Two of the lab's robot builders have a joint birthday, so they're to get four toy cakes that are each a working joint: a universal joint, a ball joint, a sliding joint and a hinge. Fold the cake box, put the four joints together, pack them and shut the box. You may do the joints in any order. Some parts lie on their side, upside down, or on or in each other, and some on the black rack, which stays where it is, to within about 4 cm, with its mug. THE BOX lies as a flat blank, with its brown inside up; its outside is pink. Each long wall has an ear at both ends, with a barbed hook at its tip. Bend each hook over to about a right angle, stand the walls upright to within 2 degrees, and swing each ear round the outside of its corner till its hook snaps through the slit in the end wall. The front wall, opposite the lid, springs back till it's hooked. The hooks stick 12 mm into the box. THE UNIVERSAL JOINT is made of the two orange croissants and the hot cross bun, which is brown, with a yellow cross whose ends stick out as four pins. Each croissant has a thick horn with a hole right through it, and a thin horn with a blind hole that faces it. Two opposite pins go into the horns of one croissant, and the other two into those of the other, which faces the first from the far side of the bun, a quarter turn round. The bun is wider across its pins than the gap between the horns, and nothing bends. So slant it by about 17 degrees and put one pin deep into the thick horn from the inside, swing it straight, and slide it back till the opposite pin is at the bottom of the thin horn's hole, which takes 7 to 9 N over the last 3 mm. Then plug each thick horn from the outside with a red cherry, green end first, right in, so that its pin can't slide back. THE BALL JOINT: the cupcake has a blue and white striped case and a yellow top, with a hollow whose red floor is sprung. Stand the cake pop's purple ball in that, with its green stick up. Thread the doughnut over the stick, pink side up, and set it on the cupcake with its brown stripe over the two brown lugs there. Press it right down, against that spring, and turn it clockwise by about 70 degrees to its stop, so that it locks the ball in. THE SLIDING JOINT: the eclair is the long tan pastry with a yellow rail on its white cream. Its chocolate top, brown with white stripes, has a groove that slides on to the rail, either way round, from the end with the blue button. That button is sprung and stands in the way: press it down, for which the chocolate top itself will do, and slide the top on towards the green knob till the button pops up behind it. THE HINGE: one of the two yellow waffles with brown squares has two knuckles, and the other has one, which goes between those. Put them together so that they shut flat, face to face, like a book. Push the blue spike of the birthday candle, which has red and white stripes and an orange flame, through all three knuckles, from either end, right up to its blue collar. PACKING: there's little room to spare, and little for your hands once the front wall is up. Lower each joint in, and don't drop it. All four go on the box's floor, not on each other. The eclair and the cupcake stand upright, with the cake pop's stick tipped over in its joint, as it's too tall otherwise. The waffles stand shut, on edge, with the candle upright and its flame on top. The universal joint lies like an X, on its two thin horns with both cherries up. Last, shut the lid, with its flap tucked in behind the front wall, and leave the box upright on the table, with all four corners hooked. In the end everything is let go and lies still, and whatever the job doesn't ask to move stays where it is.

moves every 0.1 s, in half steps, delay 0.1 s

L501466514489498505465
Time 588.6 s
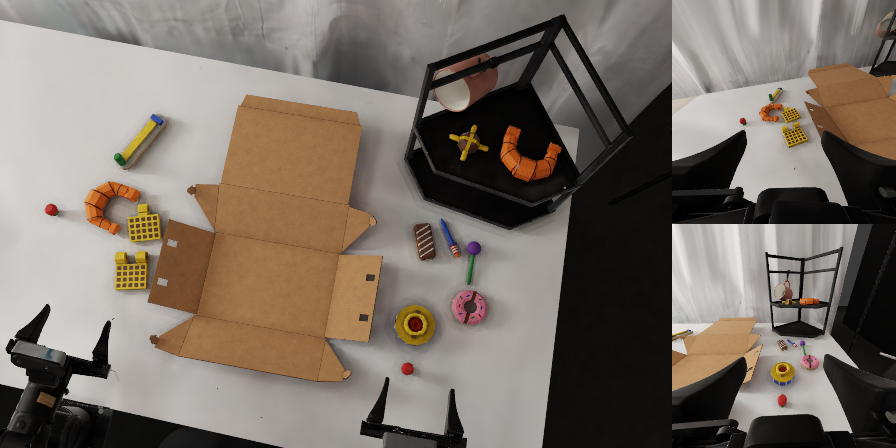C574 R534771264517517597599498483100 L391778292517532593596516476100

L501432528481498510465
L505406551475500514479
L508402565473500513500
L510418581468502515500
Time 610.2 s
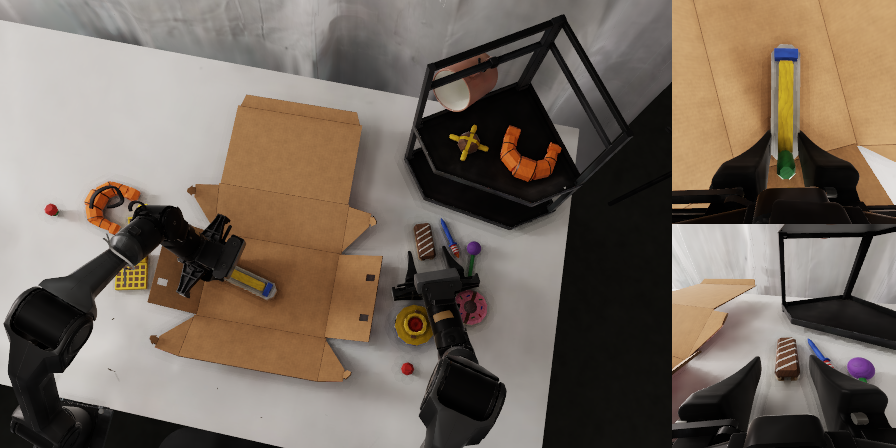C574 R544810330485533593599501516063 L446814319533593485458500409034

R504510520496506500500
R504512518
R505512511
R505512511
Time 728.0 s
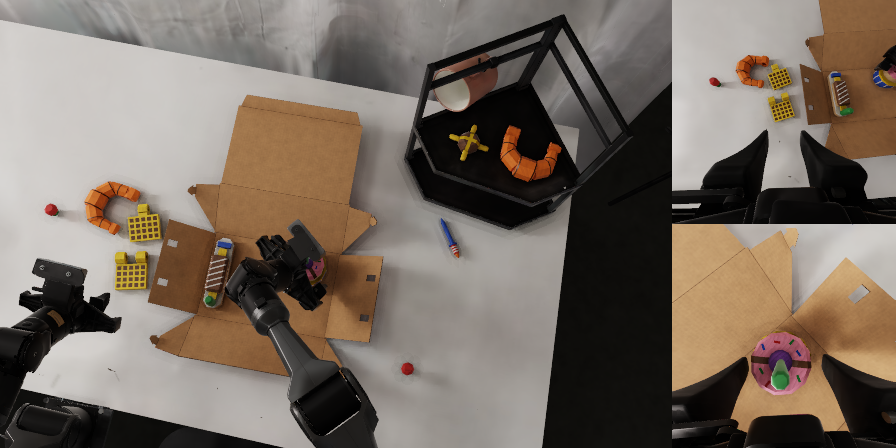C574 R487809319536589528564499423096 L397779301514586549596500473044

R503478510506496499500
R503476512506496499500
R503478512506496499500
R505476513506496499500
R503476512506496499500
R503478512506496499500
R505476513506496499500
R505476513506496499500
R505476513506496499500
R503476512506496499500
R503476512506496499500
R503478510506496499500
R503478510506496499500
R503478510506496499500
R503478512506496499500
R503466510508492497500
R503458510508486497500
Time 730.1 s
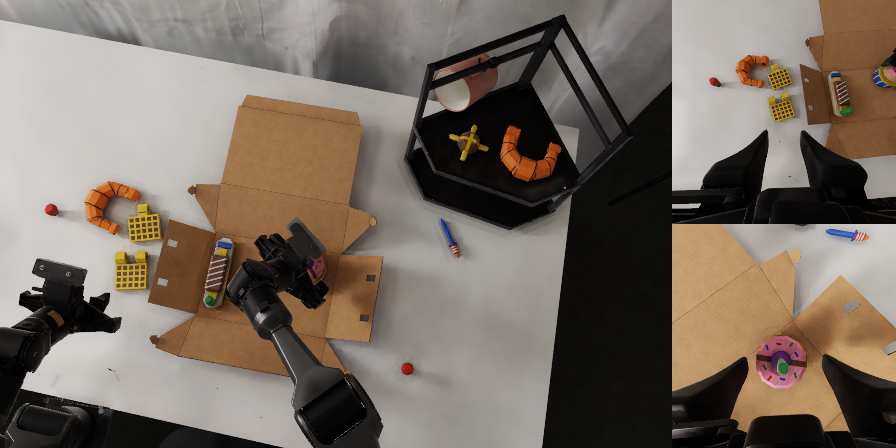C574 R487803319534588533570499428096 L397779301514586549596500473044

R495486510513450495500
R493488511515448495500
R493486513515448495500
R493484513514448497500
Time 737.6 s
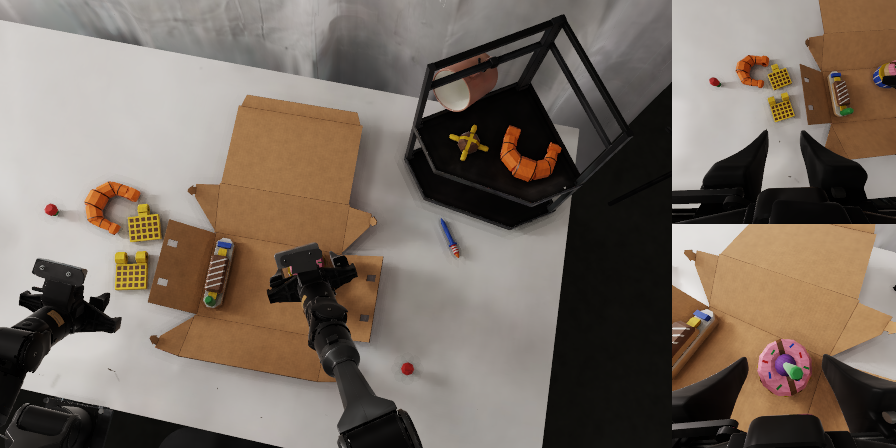C574 R486806321482576562596499530095 L397779301514586549596500473044

R500500500500500500492
R500500500500500500492
R500500500500500500492
R500500500500500500492
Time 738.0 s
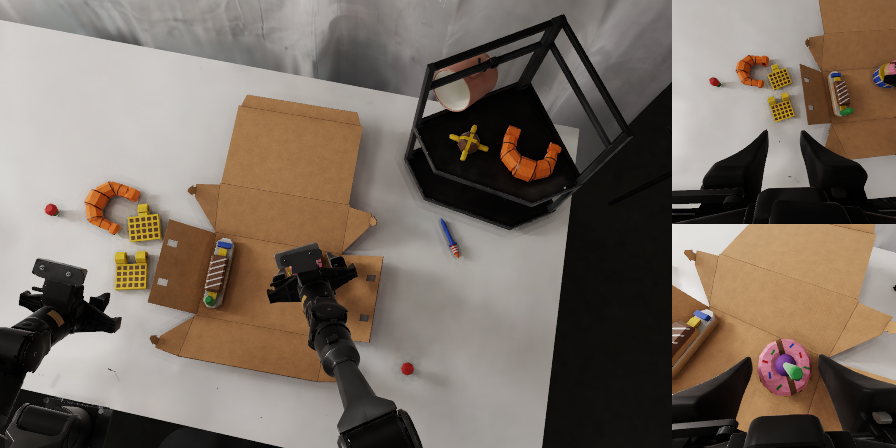C574 R486806321482576562596499530083 L397779301514586549596500473044

R500500500500500500492
R500500500500500500492
R500500500500500500492
R500500500500502500492
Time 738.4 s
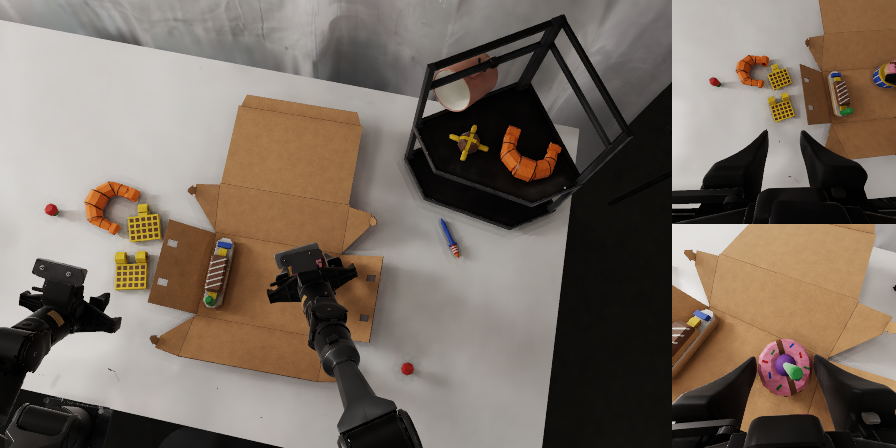C574 R486806321482576562596499530071 L397779301514586549596500473044

R500500500500500500492
R500500500500500500492
R500500500500500500492
R500500500500500500495
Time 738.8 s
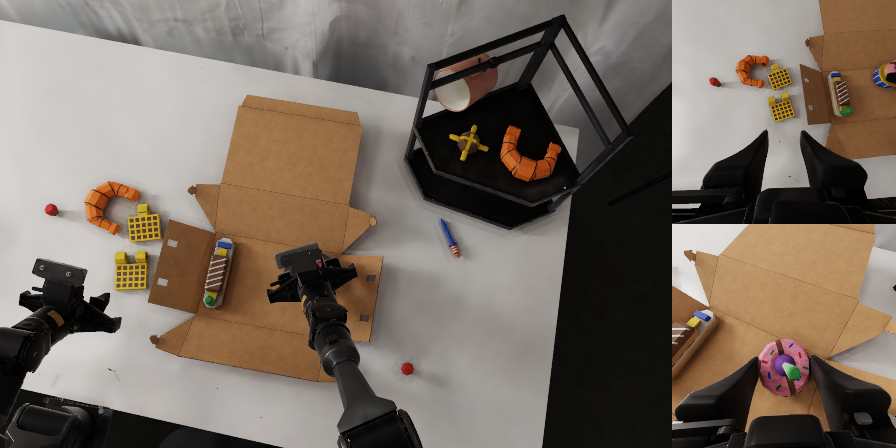C574 R486806321482576562596499529066 L397779301514586549596500473044

R500500500500500500495
R500500500500500500506
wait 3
R502508496498500498500
R507514493496502498500
R507514493
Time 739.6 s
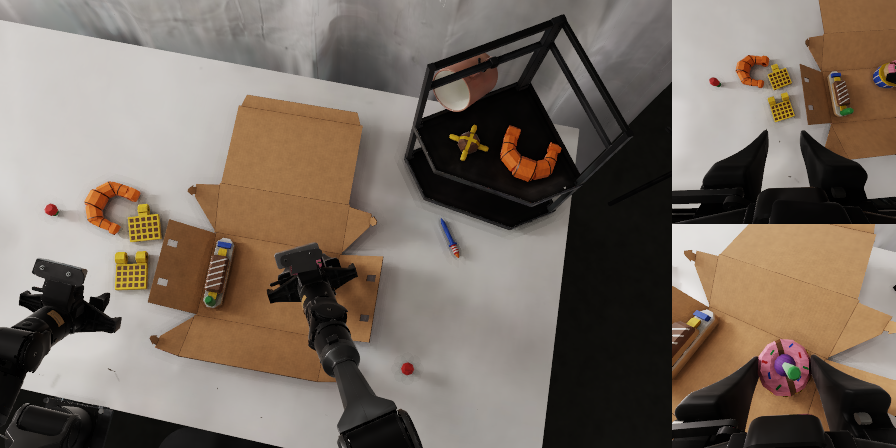C574 R486806321482576562596499529066 L397779301514586549596500473044

R509518491494502495500
R511524489495502493500
R511526487493502493500
R511526489493502493500
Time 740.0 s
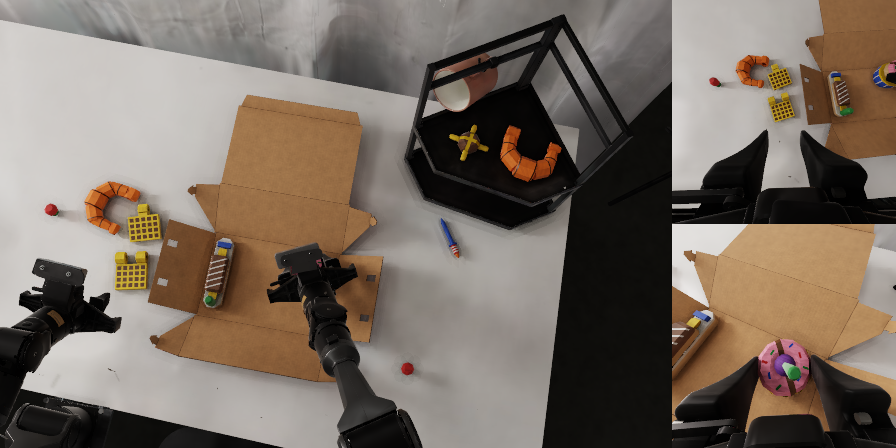C574 R486806321482576562596499529066 L397779301514586549596500473044

R509524489492502495500
R509524489494512495500
R507522489494522497500
R509522491494530497500
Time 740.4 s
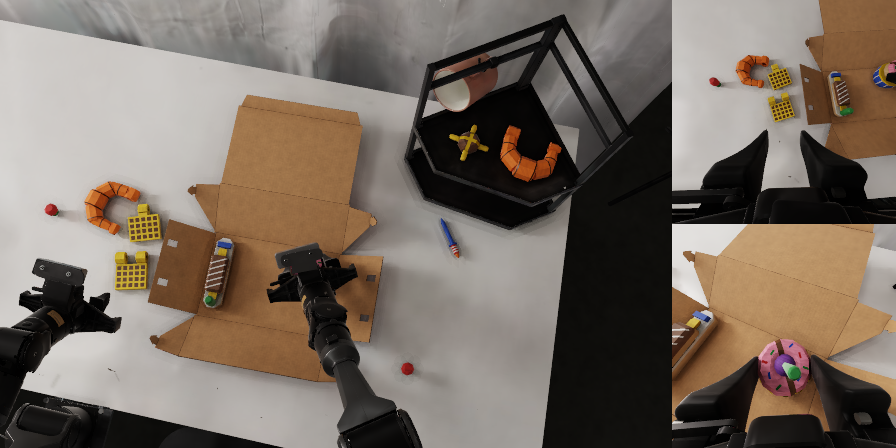C574 R486806321484576562597500526066 L397779301514586549596500473044

R507522491494532495500
R507522491496534498500
R505522490496534498500
R505522490496534500500
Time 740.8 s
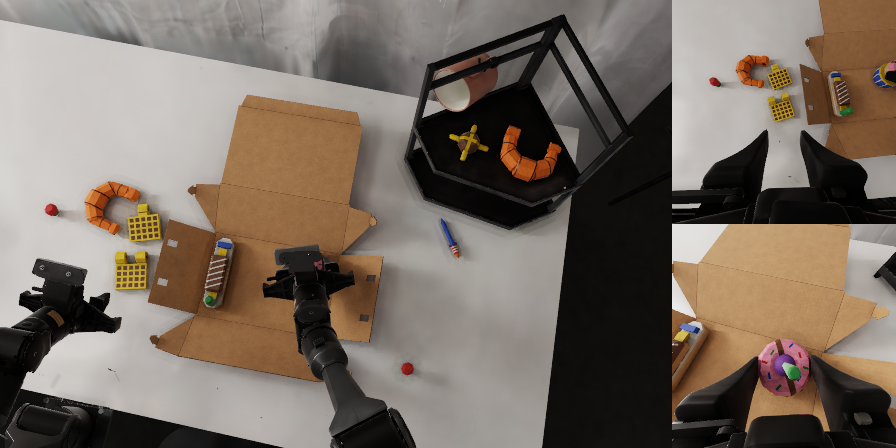C574 R487806321495576565600499509066 L397779301514586549596500473044

R503522490494534497500
R503522490494524499500
R503522488494514499500
R501522488494508499500
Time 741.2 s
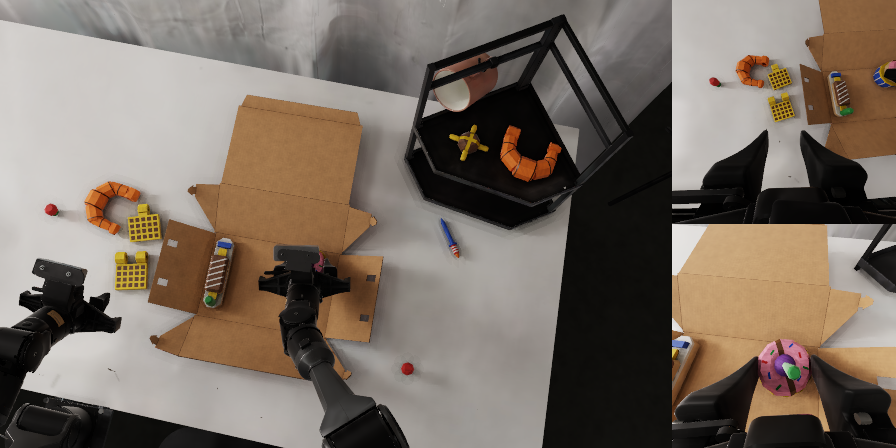C574 R487806322503576565600499497066 L397779301514586549596500473044

R501522488494504499500
R501522488494504499500
R501522488494504497500
R501522488494504499500
R501522488494504499500
R501522488494504499500
R501522488494504499500
R501522488494504499500
R501520488494502497500
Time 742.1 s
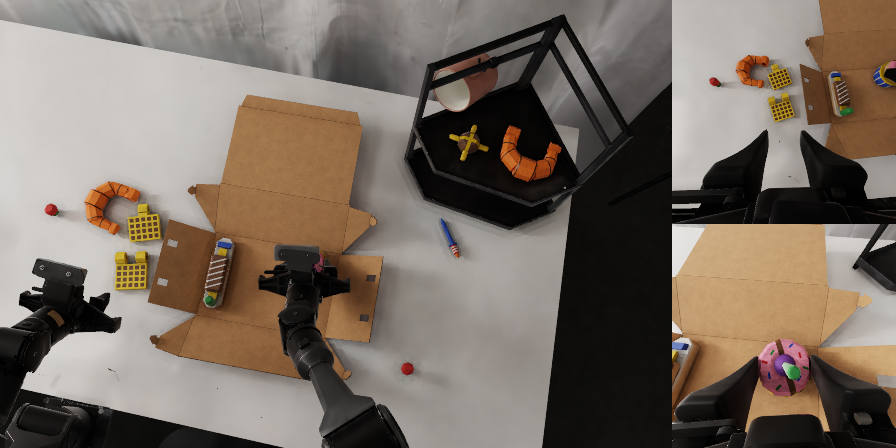C574 R487806322504576565600499496066 L397779301514586549596500473044

R501520490494502497500
R501518490
R501518490
R499518490
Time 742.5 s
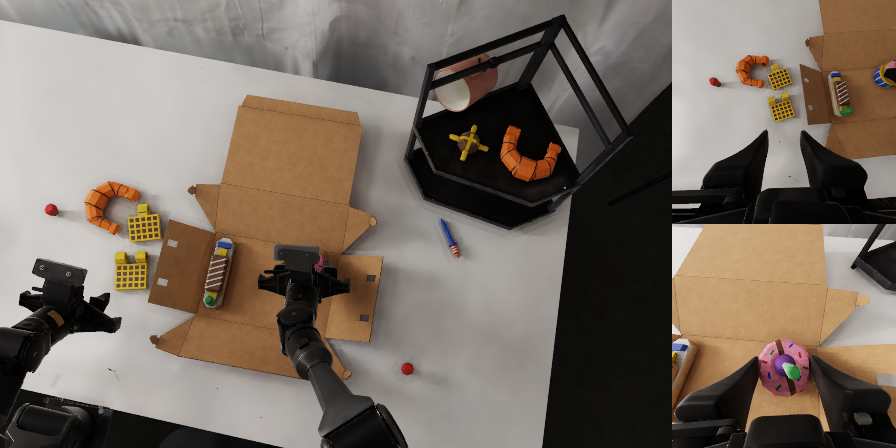C574 R487806322505576565600498495066 L397779301514586549596500473044

R499518490
R499518490
R501518490
R499518490
R499518490
R499518490
R500504496498498500500
R500492500502498502500
R500486500
R500480500
R500474498
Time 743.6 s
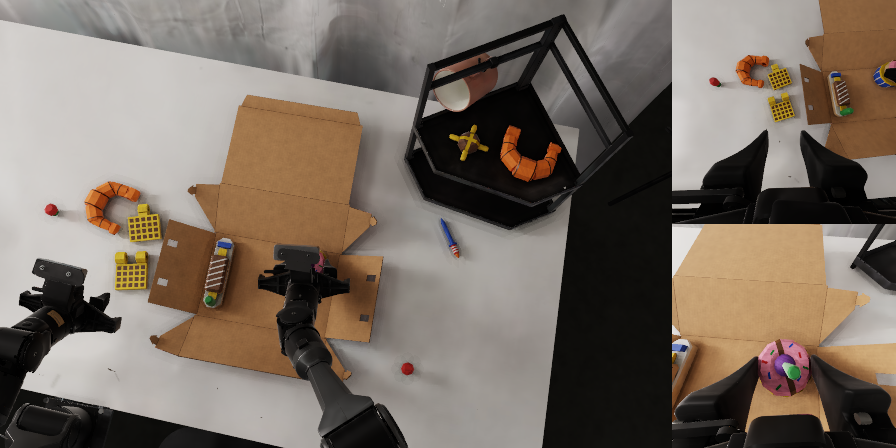C574 R487806321505576565600499494066 L397779301514586549596500473044

R498468500
R498468504
R499470506
R499470510506498499500
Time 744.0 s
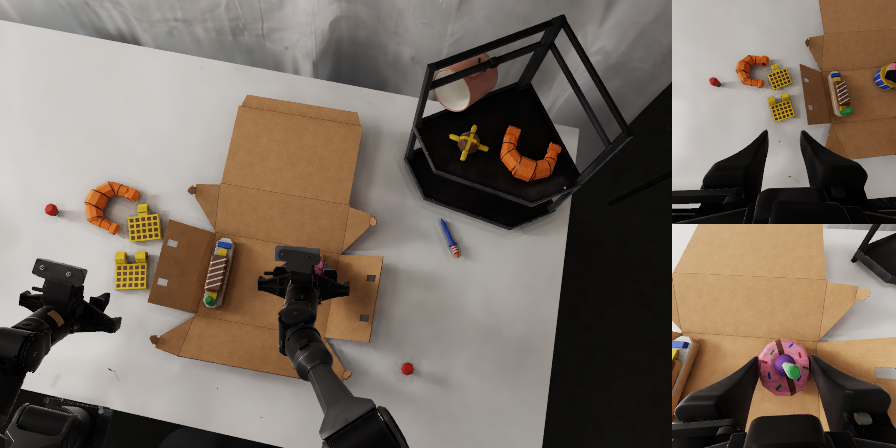C574 R487806320504578562600500494066 L397779301514586549596500473044

R501470510506498499500
R501470510506498499500
R501470510508498499500
R501470510508498499500
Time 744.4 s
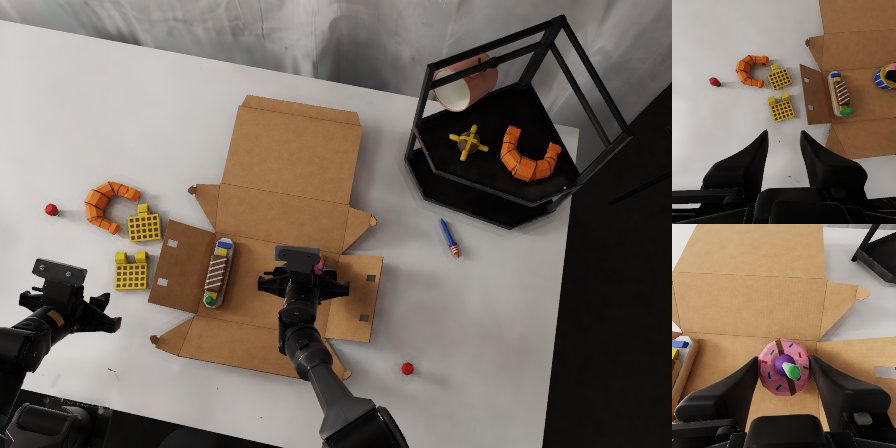C574 R487806320504578562600500494066 L397779301514586549596500473044

R501470510508498499500
R501470510508496499500
R501470510506496499500
R501470510506496499500
R499470510508496499500
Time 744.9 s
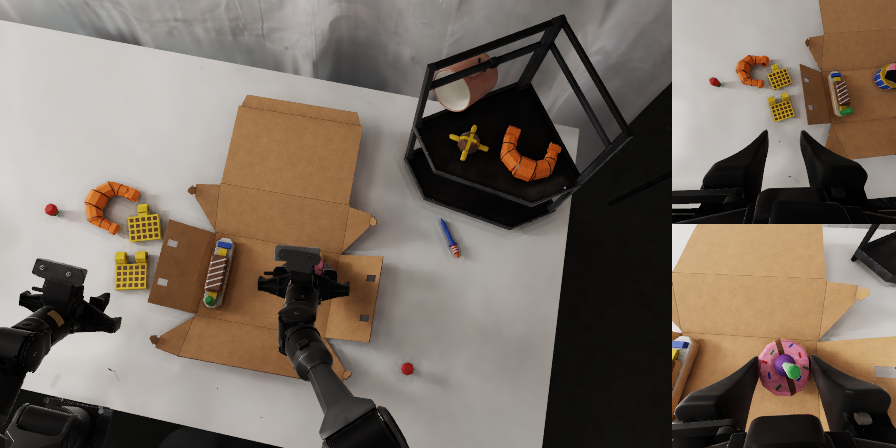C574 R487806320504578562600499494066 L397779301514586549596500473044

R499470510508498499500
R499470510508498499500
R501470510508498499500
R501470512508498499500
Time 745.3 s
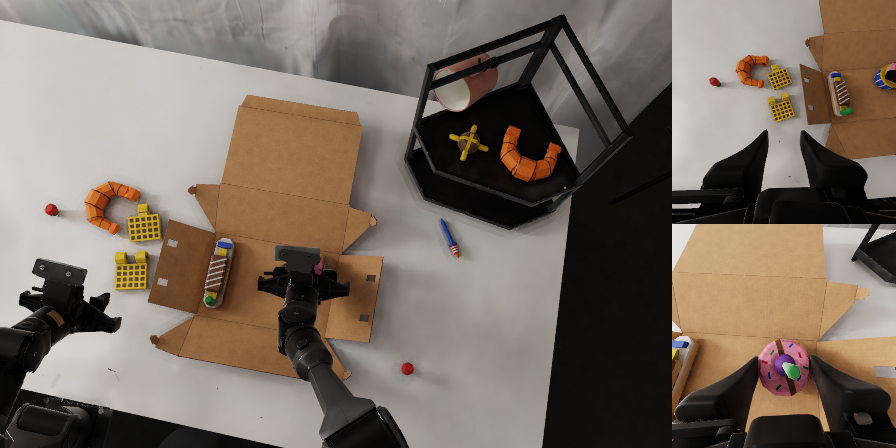C574 R487806320504578562600500493066 L397779301514586549596500473044

R501470512508496499500
R501470510508496499500
R501470510508496499500
R501470510508496499500
R499470510508496499500
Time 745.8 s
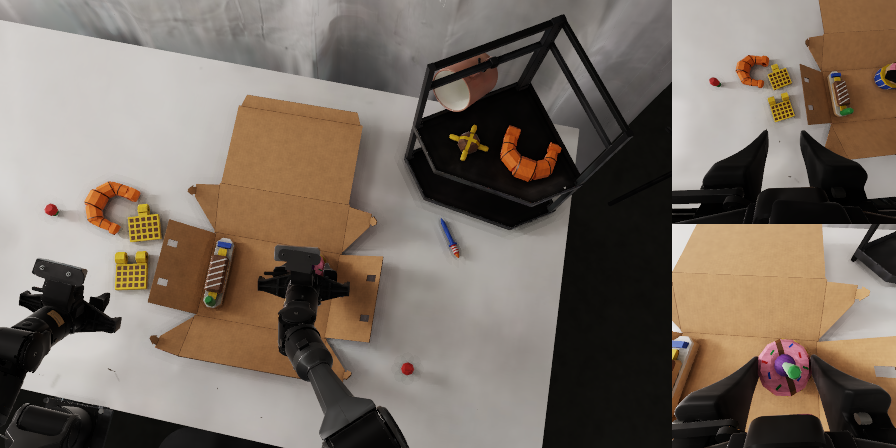C574 R487806320505578562600500493066 L397779301514586549596500473044

R499470510506496499500
R499470510506496499500
R501470512508496499500
R501470512508498499500
R501470510508498499500
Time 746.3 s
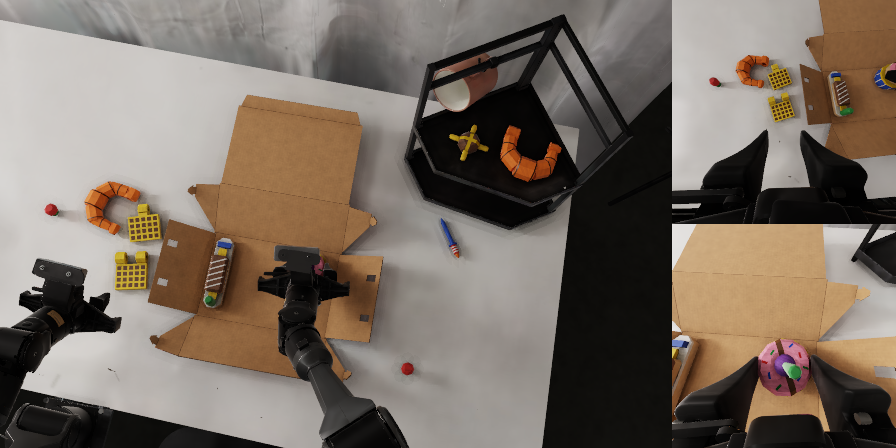C574 R487806320505578562600499494066 L397779301514586549596500473044

R499470510508498499500
R501470512508498499500
R501470512508496499500
R501470512508496499500
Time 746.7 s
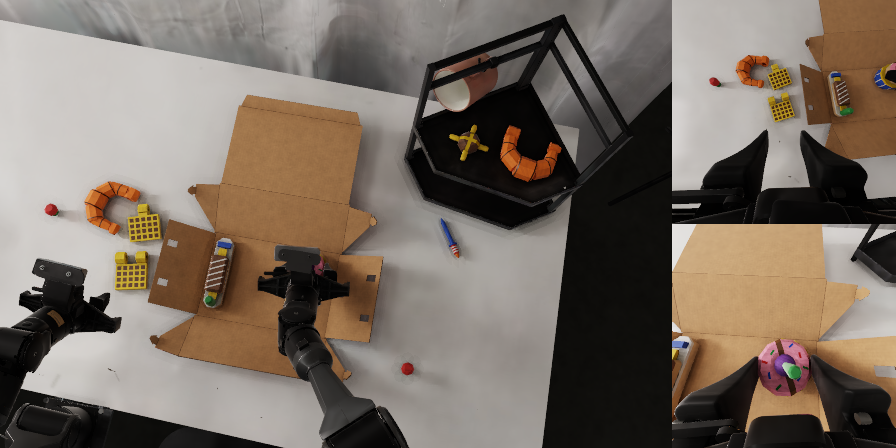C574 R487806320505578562600500493066 L397779301514586549596500473044

R501470510508496499500
R499470510508496499500
R499470510508496499500
R499470510508496499500
R501470512508496499500
R501470512506496499500
R501470510506496499500
R499470510508496499500
R499470510508498499500
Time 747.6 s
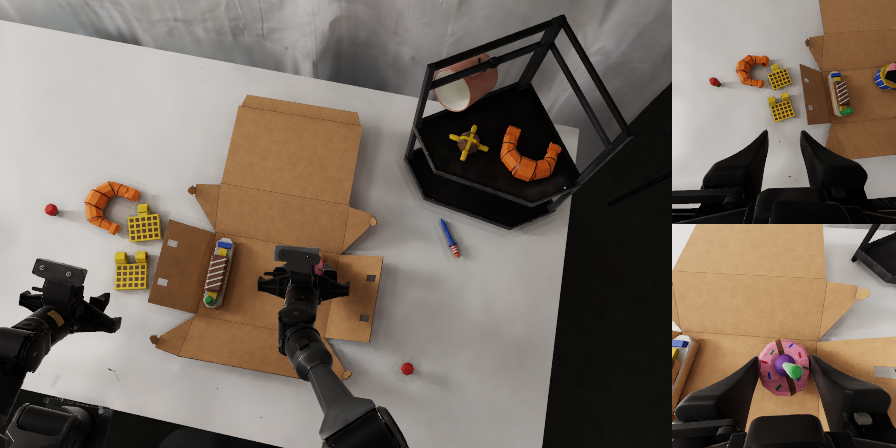C574 R487806320505578562600499494066 L397779301514586549596500473044

R499470510508498501500
R501470512508498499500
R501470512508498499500
R501470512508496499500
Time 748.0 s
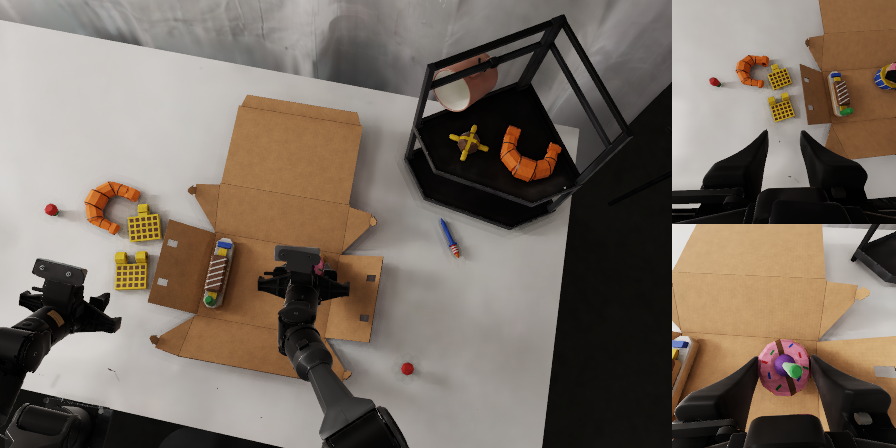C574 R487806320505578562600500493066 L397779301514586549596500473044

R501470512508496499500
R501470512508496499500
R499468510508496499500
R499466510508496499500
R499468510506496499500
R499470510506498499500
R499470510506498499500
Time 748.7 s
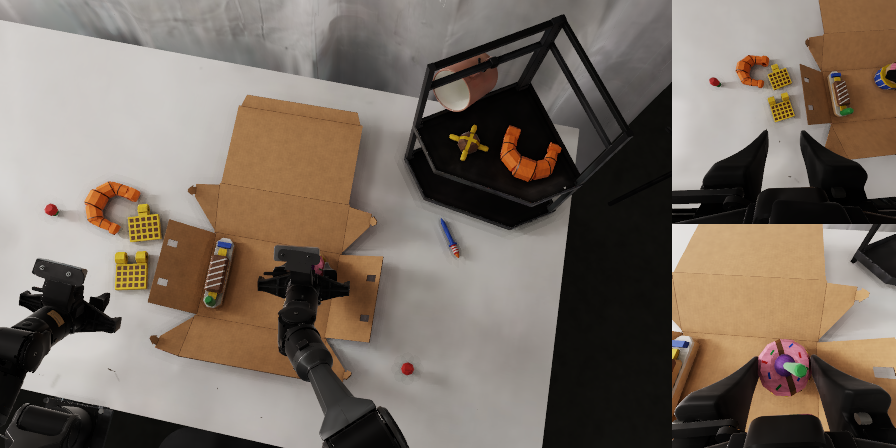C574 R487805320505578562600499494066 L397779301514586549596500473044

R499470510508498501500
R499470512508498501500
R499470512508500501500
R499470510508498501500
R499470510508498501500
R499470512506498501500
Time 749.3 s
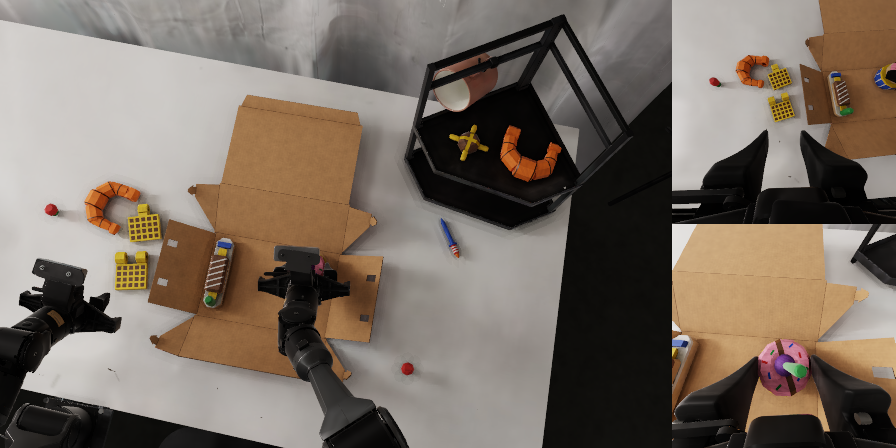C574 R487805320505578562600498494066 L397779301514586549596500473044

R499470510506498501500
R499470510506498501500
R497470512508498501500
R497470512508498501500
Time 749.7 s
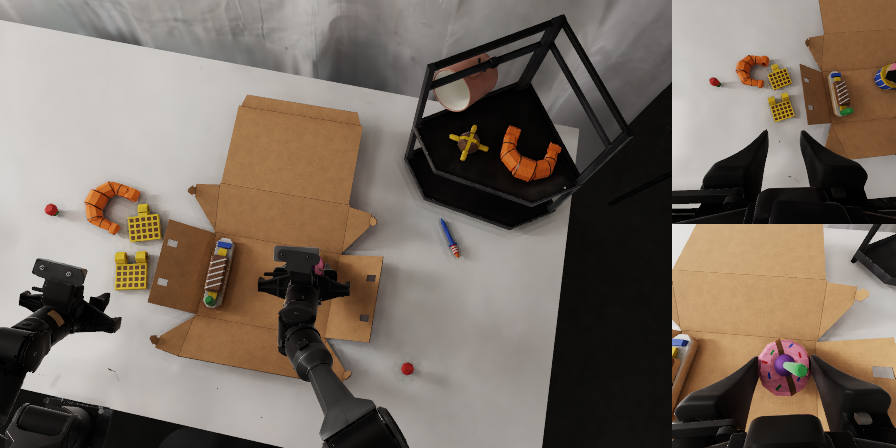C574 R487805320505578562600498494066 L397779301514586549596500473044

R497470512508500503500
R497470512508500501500
R499470512508498501500
R499470512508498501500
R499470512508498501500
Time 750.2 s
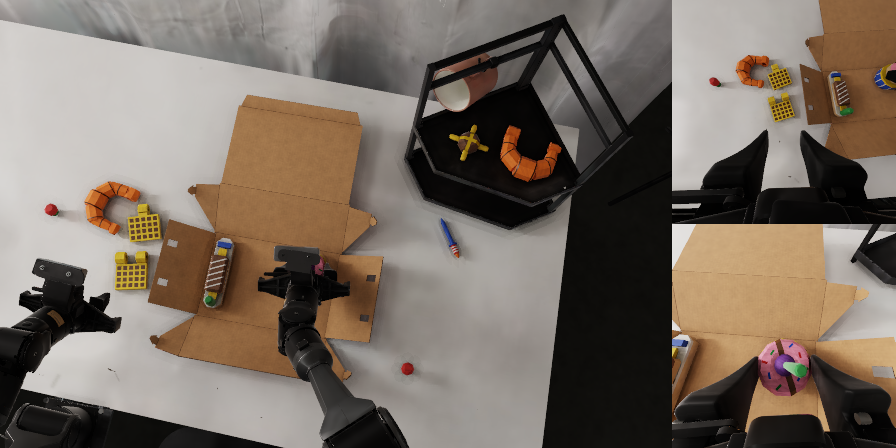C574 R487805320505578562600499494066 L397779301514586549596500473044

R497470512508498501500
R497470512508498501500
R499470512508498501500
R499458512508498501500
R497444510508498501500
R497446510508498501500
R499454512508500501500
R499464512506500501500
R499468512506498501500
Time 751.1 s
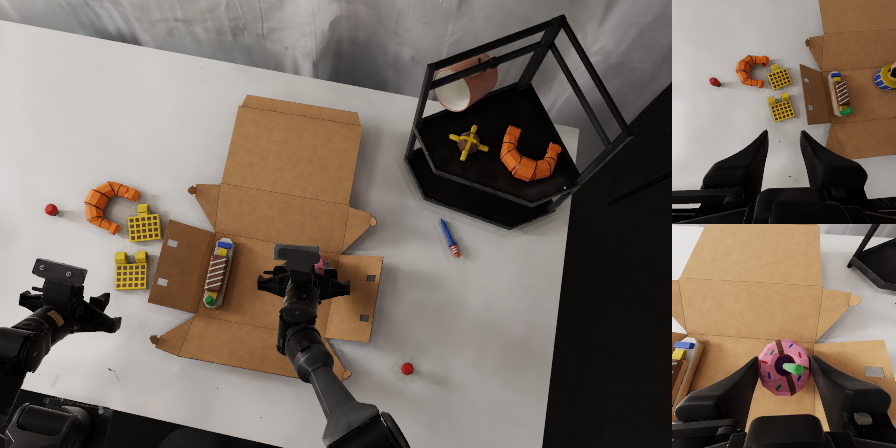C574 R488802320505578562600499494066 L397779301514586549596500473044

R497468512506498501500
R497468512508498501500
R497468512508498501500
R497468512508498501500
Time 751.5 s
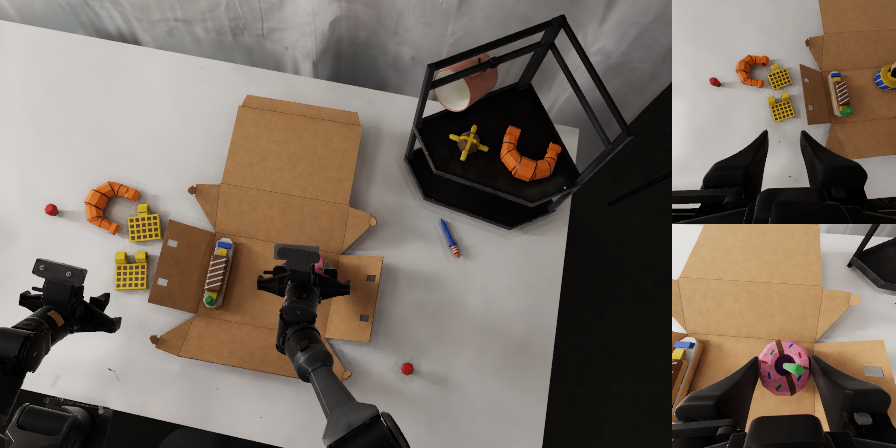C574 R487802320505578562600498494066 L397779301514586549596500473044

R499470512508498501500
R499468512508498501500
R499468512508498501500
R497468512508498501500
R497468512508498501500
R497468512508498501500
R497470512508498501500
R497468512508498501500
R499468512508498501500
R499468512508498501500
R499468512508498501500
R497468512508498501500
R497468512508498501500
R497474510506498501500
R499478508
R499478508
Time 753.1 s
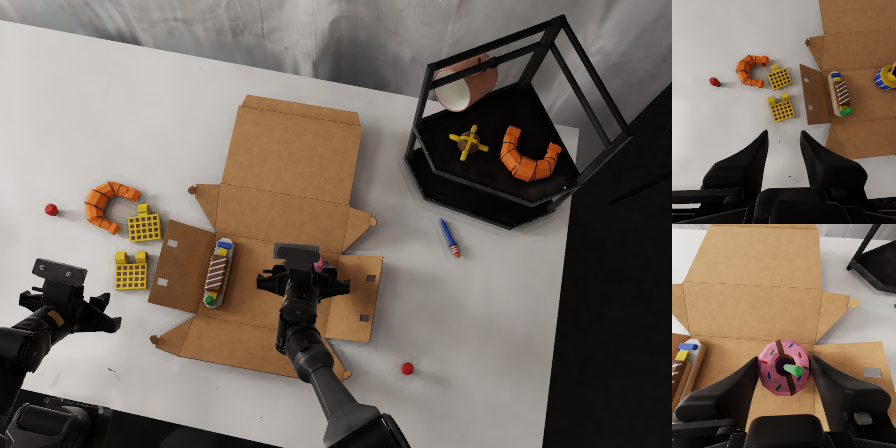C574 R487801320505578563600499494066 L397779301514586549596500473044

R499478508
R497478508
R497480508
R497480508
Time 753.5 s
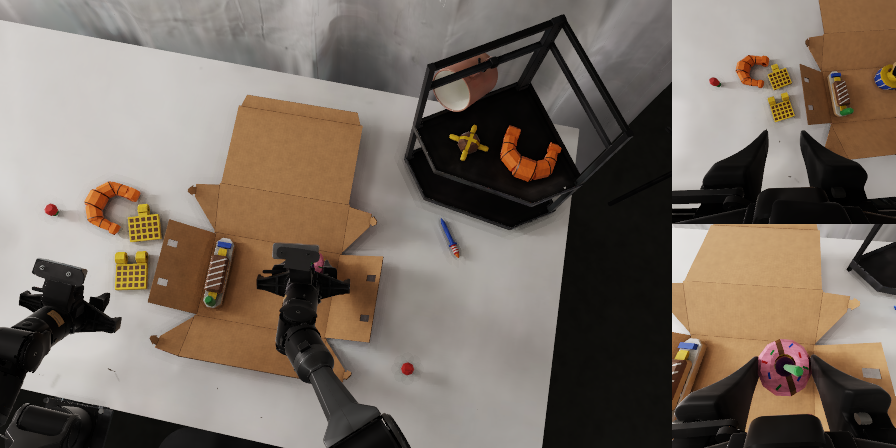C574 R487801320505578563600499495066 L397779301514586549596500473044

R499480508
R499480508
R497480508
R497480508
R497480508
R499480508
R500488504
R498506498498500500500
R499514494
R501512494
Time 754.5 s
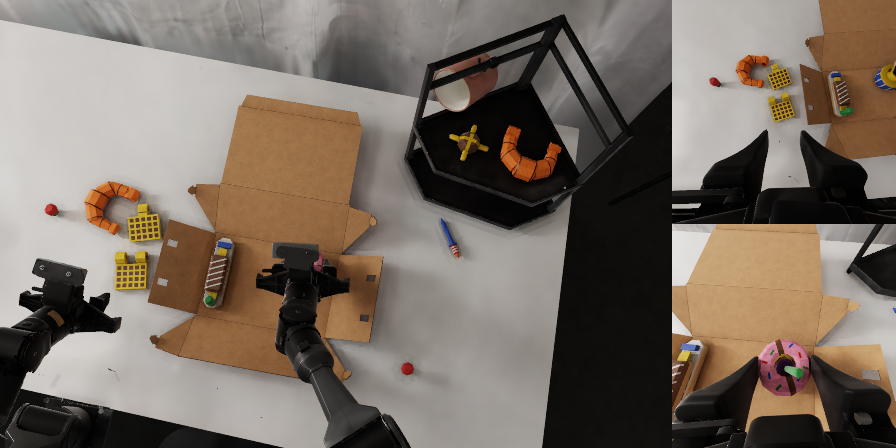C574 R487800320504577563600499495066 L397779301514586549596500473044

R502512496
R500510498
R500508498
R500506498
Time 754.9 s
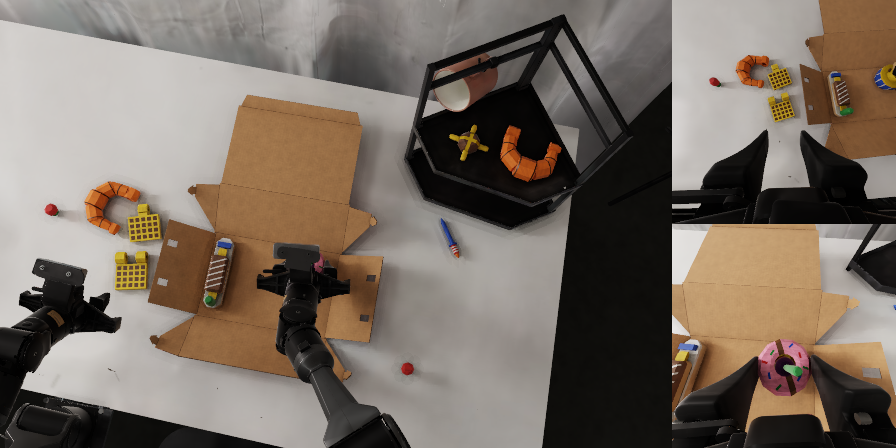C574 R487801320505578563600499494066 L397779301514586549596500473044

R500506498
R500506498
R500506498
R500506498
R500506498
R500506498
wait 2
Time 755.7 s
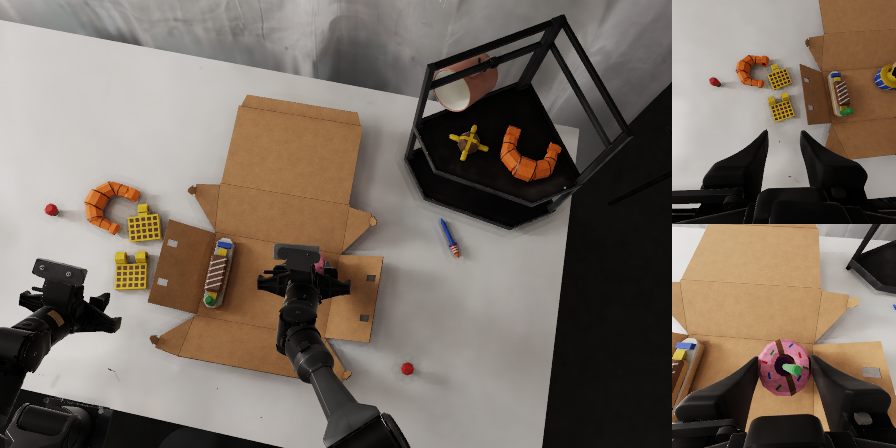C574 R488802320505578563600498494066 L397779301514586549596500473044

hold
hold
R498502500498486498500
R496504502499470494500
R492506501501458492500
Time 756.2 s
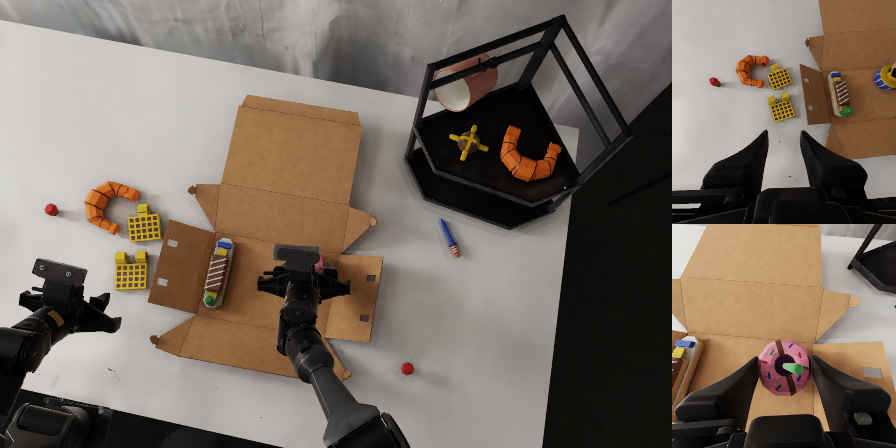C574 R487803319503578562600496500066 L397779301514586549596500473044

R494502501503454492500
R496500502503468494500
R496502504502482496500
R498504504502494500500
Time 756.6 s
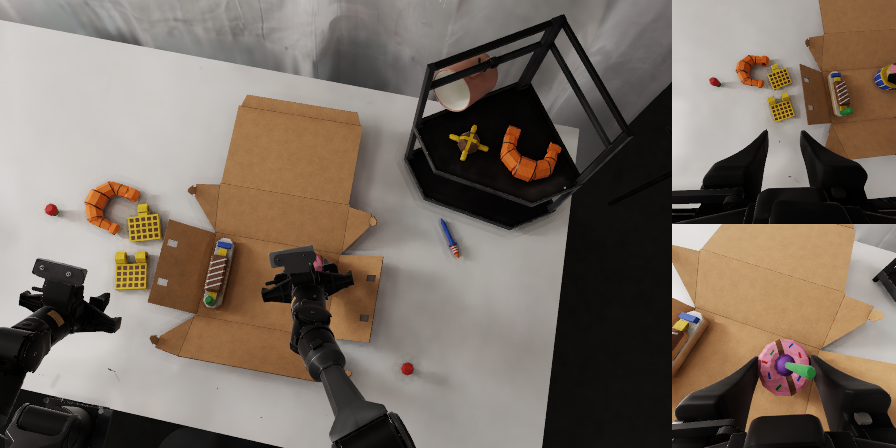C574 R487805319494579561598492519066 L397779301514586549596500473044

R498508504
R500508502
R500504502
hold
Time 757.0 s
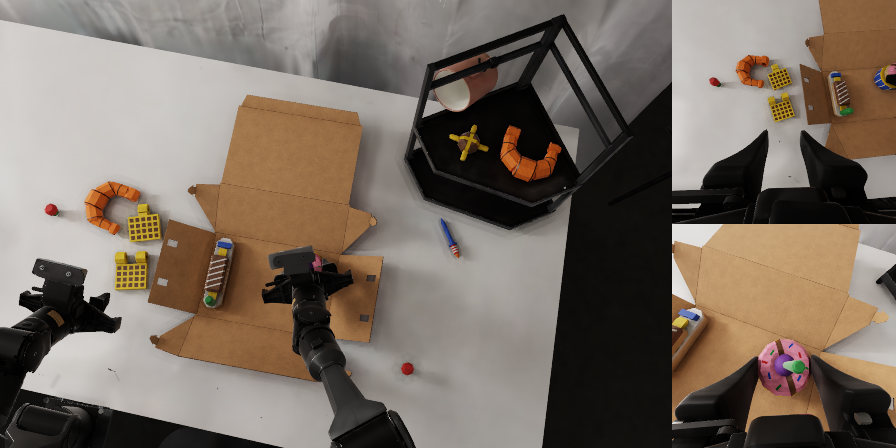C574 R486806320493578562598492521066 L397779301514586549596500473044

hold
hold
R500500502500500502522
R500500500500500502522
